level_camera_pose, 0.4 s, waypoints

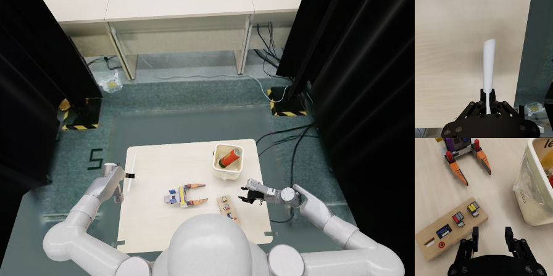R 160 1158 290, -71 65 25, 34 1 94, 40. L -458 1260 412, 5 97 25, -100 4 4, 4. Camera 1299, -1 89 46, 100 2 0
R540790322429565525534501594040 L386815353505597525400504504004

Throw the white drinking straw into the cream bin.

L400807355516595525402518490000
